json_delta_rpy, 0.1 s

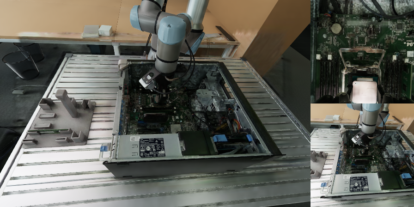R 337 -38 44, 0 -1 -100, 100 -2 0, 45. Camera 740 -135 511, -62 12 -77, 9 99 8

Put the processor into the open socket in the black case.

{"arm": {"position": {"x": -0.3, "y": 0.3, "z": -0.6}, "grip": 0.05}}
